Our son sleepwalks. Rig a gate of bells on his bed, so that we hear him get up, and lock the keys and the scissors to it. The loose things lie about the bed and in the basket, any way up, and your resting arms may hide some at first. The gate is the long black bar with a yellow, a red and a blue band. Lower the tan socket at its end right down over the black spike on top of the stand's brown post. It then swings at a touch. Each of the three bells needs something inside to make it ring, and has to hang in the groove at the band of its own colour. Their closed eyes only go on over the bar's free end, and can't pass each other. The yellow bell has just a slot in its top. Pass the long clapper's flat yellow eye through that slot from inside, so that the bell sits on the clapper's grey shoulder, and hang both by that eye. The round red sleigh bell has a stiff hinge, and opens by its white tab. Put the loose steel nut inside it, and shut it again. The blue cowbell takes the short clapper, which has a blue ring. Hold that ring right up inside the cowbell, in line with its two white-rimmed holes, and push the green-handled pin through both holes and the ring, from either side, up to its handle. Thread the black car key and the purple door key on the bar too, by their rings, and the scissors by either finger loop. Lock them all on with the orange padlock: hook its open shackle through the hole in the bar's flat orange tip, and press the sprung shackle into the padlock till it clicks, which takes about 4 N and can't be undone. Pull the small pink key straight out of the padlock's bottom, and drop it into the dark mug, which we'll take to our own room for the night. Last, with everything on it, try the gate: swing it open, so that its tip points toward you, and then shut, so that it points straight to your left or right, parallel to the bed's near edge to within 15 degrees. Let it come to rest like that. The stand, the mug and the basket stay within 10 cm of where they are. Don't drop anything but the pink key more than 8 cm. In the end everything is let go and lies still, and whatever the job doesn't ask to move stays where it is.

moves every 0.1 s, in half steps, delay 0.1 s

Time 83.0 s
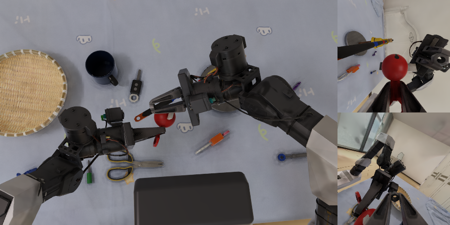C576 R493671292405523481471448580014 L501683282597513519514401495015

R527520490
R543508485
R547498485 L498496504
R543502487 L498496502
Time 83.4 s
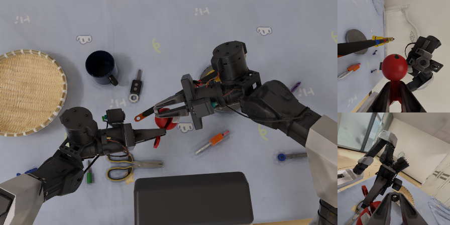C576 R497674291405524480470449581014 L502684281598513517514401496015

R543510487
R541516486
R541520488
R537524490
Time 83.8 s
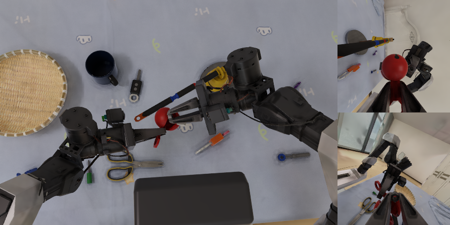C576 R504677288405524479470449581014 L502684282598513518514401496015

R535528492
R531532492
R526534494
R522536493
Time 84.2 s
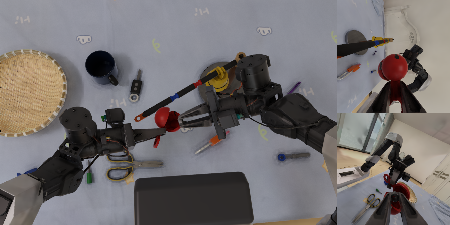C576 R511683286405524480470449580014 L502684281598513518514401495015

R520536495
R512538497
R508540498
R492516504
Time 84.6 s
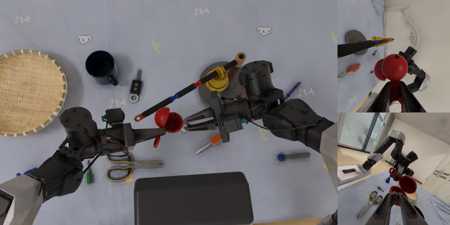C576 R513689286405523480471448580014 L502684281598513518514401495015

R477496511
R467480514
R463474512
R478486507
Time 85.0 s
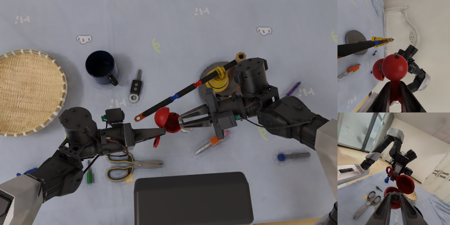C576 R508687288405524481471448581014 L502684282597513518514401495015

R492496502
R500504500
R500504500
R500504500
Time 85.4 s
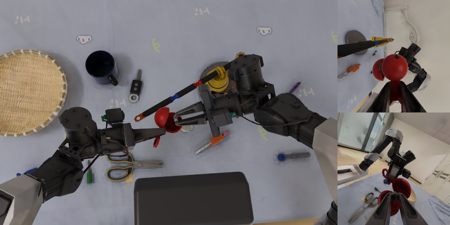C576 R507686289405524480470448580014 L502684282597513518514401495015

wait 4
R496506498
R494510496
R490514493498500500490
R494510496
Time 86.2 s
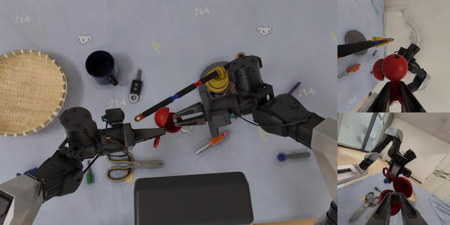C576 R506687289405524481471449581014 L502684282597513518514401495015

R496504498
hold
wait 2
R500500498500500500514
R500500498500500500507
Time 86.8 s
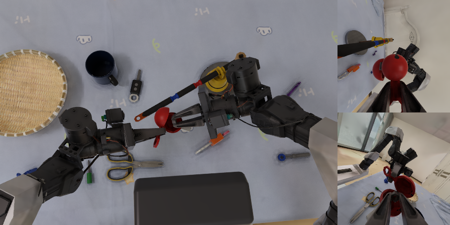C576 R506688288405524480471449581015 L502684282597513518514401495015

R500498500500500500505
hold
hold
hold
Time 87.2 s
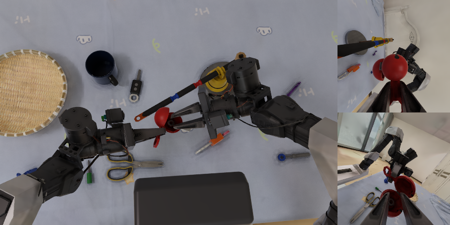C576 R506688288405524480471449581022 L502684282597513518514401495015

hold
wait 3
R514490495500500500479
R529480488502500500479
R549490481502500502491
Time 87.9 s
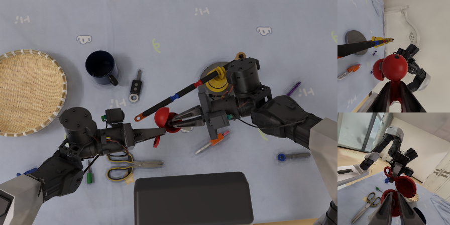C576 R508688287405525480470450581000 L502684282597513518514401495015

R561506480
R557530483
R547540485
R520552493
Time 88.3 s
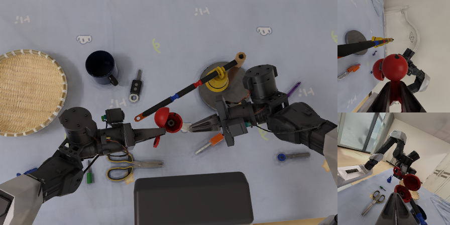C576 R518692283405524480470449581000 L502684282597513518514401495015

R500562500
R478540507
R463522508
R476486507
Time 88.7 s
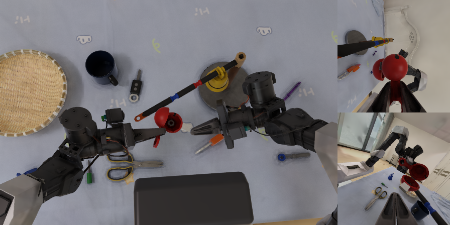C576 R516699284405524481471450581000 L502684282597513518514401495015

R494466500
R506458498
R508448498
R504444500
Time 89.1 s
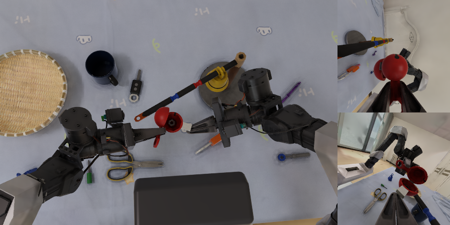C576 R515694284405525480470451582000 L502683282598513518514401495015

R500444500
R494446504
R490448503
R482452505
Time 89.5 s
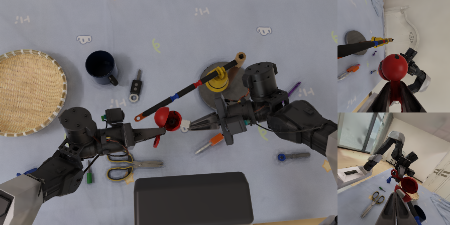C576 R514685285405525480470451582000 L502683282598513518514401495015

R478454507
R476462507
R478474507
R478484505
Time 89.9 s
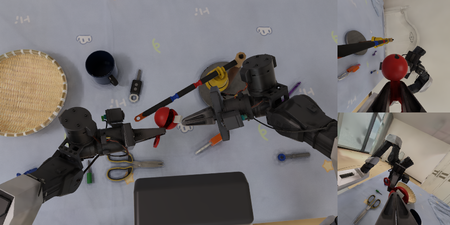C576 R510677286405524481471449581000 L502684282597513518514401495015

R478490507
R478490507
R478490507
R486494503
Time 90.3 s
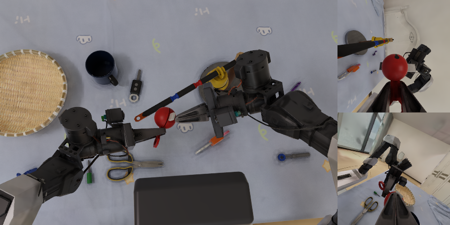C576 R506675287405524481471449581000 L502684282597513518514401495015

R492498500
R510502495
R524506493
R524506493
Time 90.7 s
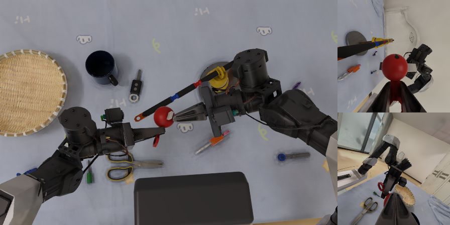C576 R507676286405524480470450581000 L501684282597513519514401495015

R526496502
R524490501
R522492505
R518492505
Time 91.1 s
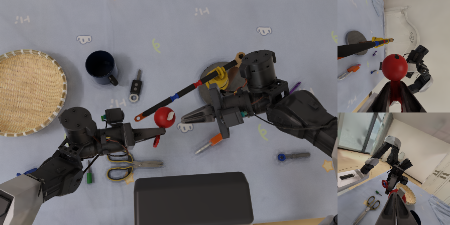C576 R511676286405524480470450581000 L501684282597513518514401495015

R518492505
R518492505
R518492505
R514494503
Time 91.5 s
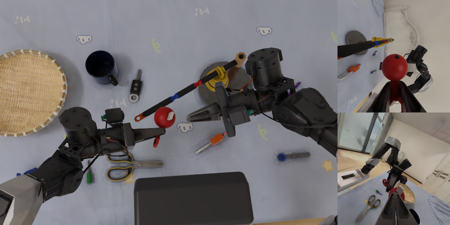C576 R514675287405524480470450581000 L501684282597513518514401495015

R508494502
R504496500
R502496500
hold
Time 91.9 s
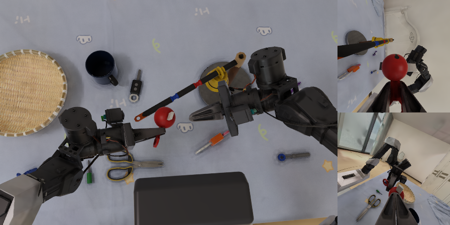C576 R515674287405524480470450581000 L501684282597513518514401495015

hold
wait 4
R500500500500500500540 L499492516484496497490
R500500500502500500540 L498482530470490494490
R500500500500500500540 L501474542466488494490
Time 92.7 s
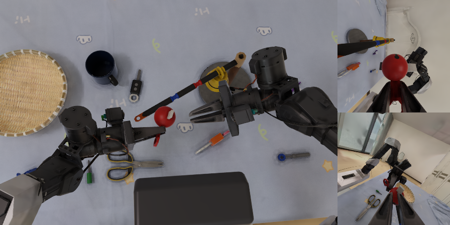C576 R515674287405524480470449581029 L502682283597512519511401507015

R500500500500500500540 L503476546464486494490
R500500500500500500527 L505478550464486492490
R500500500500500500512 L507480551464488492490
R503494522496514506500 L509480553464488492490
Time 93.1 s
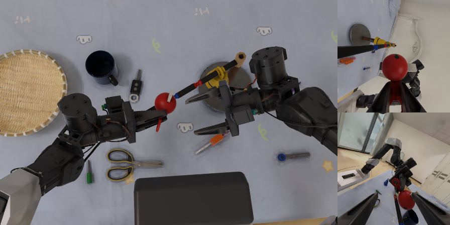C576 R515674287405524480470449581069 L503677292596512524504406533015

R505488544489528509500 L509480553464486492490
R509490555493536512500 L509480551466486492490
R508492559497538512500 L509480549465488490490
R509498553499536512500 L509480547465488490490
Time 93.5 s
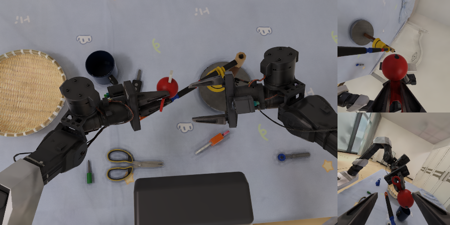C576 R516671298401515501494453588069 L504672301595513529494418557015

R509500551499536512500 L509482547464488492490
R507500543497536514500 L511482545464488492490
R506498536499536514500 L513480545465488490490
R500494526499536514500 L515480543465488490490
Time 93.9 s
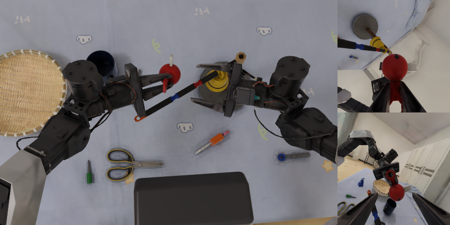C576 R518671308404506528522455586069 L506668310593514533483437575015

R495490522499534514500 L515482543467488490490
R489492521499532514500 L516484539469488490490
R487496523499528512500 L516488535470488492490
R485504515498518508500 L514494527478492495490
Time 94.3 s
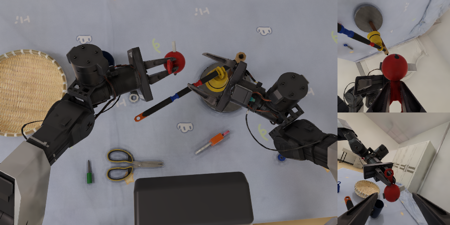C576 R518667314414497550547458578069 L508665317591516538472458586015

R485516513496512506500 L509496523484494495490
R487518515498510508500 L505500518486494497490
R489522513498510506500 L505500516488496497490
R489524513496508504500 L505498514490496497490
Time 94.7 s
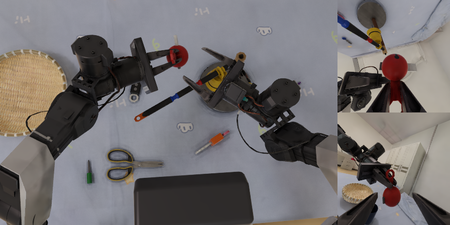C576 R516668317419492558556461573069 L510664320590517539468467589015

R489520511496506504500 L503500514490496497490
R489516513496508506500 L503500514490496497490
R491518511496508506500 L503500512492496498490
R492514506 L502500508
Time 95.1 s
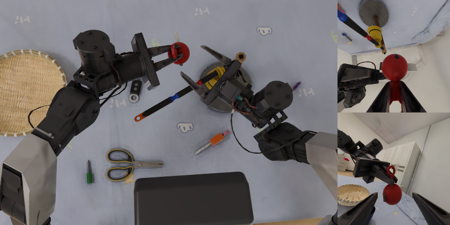C576 R515670319423490563561465570069 L510663323590518540465474590015

R494512502 L502500504
R494508500
R496508498
R496508498
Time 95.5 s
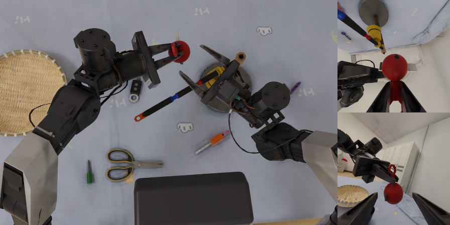C576 R515670320423490563562465570069 L510663323590518540465474590015

R496506500
R498504500
hold
hold
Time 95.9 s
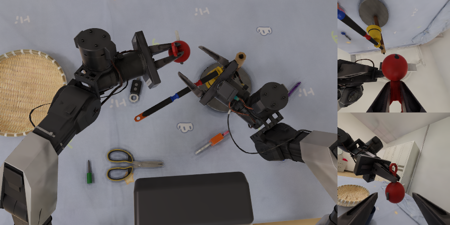C576 R515671319423491563562465571069 L510663323590518541465474590015

hold
R489502511502498498500
R481504521
R479508523
R481510519
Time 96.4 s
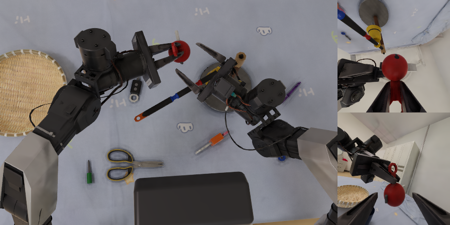C576 R513671322422490562561465571069 L510663323590518541464474590015

R485508515500498498500
R485504511
R487502509
R487500509
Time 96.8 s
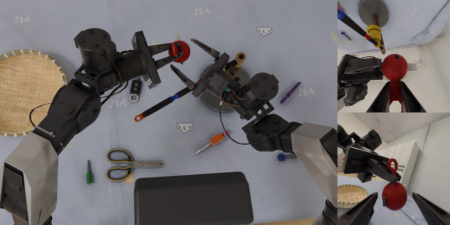C576 R510672324422491562561465571069 L510663323590518541464474590015

R485500509
R488500507
R494502506
hold
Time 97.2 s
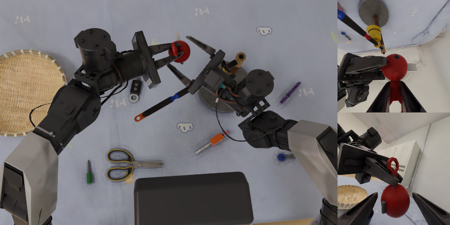C576 R508672326422491562560465572069 L510663323590518541464474590015

hold
hold
R500502500500500498460
R500500500500500498460
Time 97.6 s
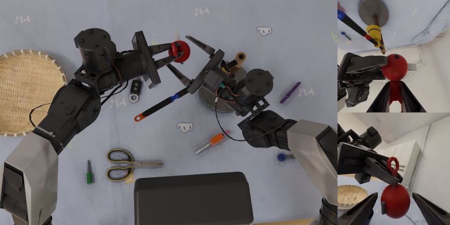C576 R508672326422491561560464572056 L510663323590518541464474590015

R500500500500500500460
R500498500500498500460
R500500500500498500460
R498498498500498500460
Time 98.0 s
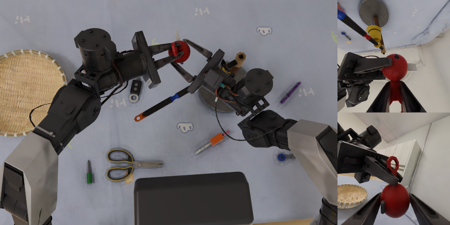C576 R508672326422492562560464571050 L510664323589518541464474590015

hold
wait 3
L498500500500500502518
L498500500500500502518
L500500500500500500515
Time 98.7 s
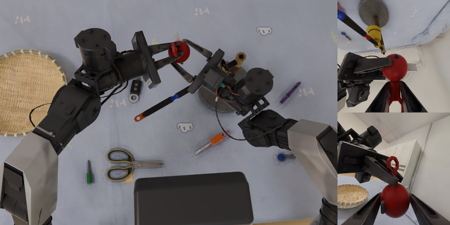C576 R507673326421492561559464573049 L510663323589518541464474590030

hold
hold
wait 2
L473496488
L445490477
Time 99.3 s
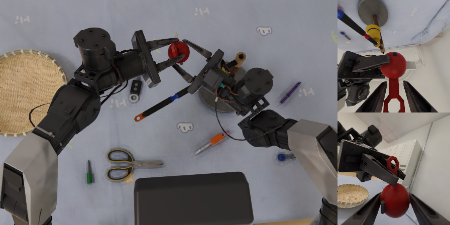C576 R507673326421492561559464572049 L510664322590519540465475590032

L441484478
R525508483490496497490 L463476488
R548514465478492493490 L486486495
R559508459479490491490 L496494498
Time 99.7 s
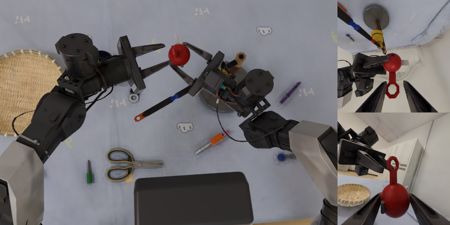C576 R509675324419497559557467576049 L503662320590518541464474590032

R545494449478492497490
R528496436474492500490
R516502439476492501490
R502504438478494501490
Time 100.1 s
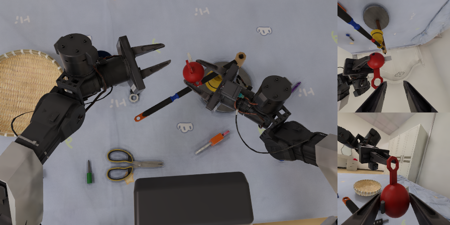C576 R516679312416511553551482584049 L503661320590518541464474590032

R490512433476496499490
R482518427474494496490
R478522431476496497490
R474524436476496495490
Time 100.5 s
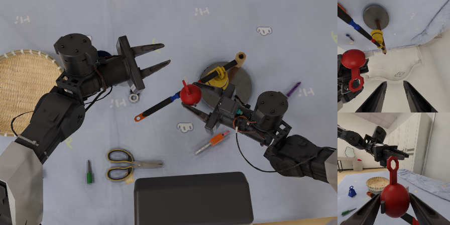C576 R513683300416522549549496587049 L502662320590518541464474590032

R470532434476494493490
R479520455484496495490
R477522456484496495490
R473530452481498491490
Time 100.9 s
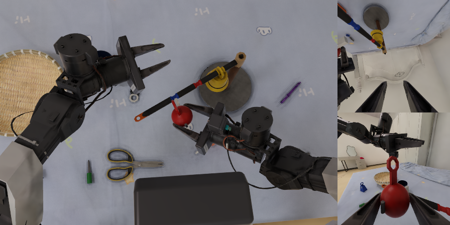C576 R509688291416532544548505588049 L502662320590518541464474590032

R464540440477494489490
R473532456484494493490
R466534464485496491490
R460540462479496489490
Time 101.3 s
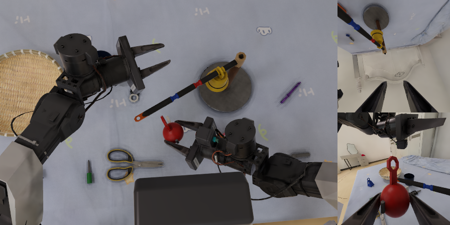C576 R504694282417541538547513587049 L502662320590518541464474590032

R449548451475492488490
R466534468485496491490
R459534483482496493490
R450534495476496497490
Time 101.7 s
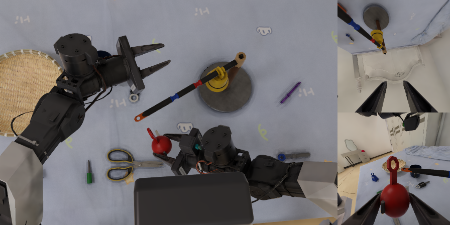C576 R497700276419550530545521586049 L502662320590518541464474590032

R444536497478496497490
R458538495482496495490
R470530504486496499490
R479524515488498501490
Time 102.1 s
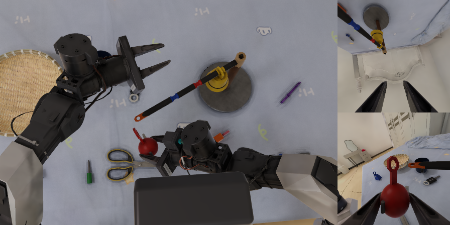C576 R488705275419555521544532584049 L502662320590518541464474590032

R485520521488502499490
R489518519490502499490
R489514515492500500490
R491514513492500500490
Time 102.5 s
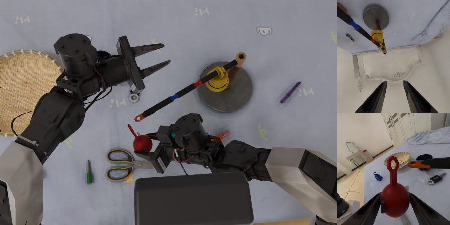C576 R485708278418555517543538582049 L502662320590518541464474590032

R491512513494500502490
R493512512494500502490
R493510512494500500490
R498508508
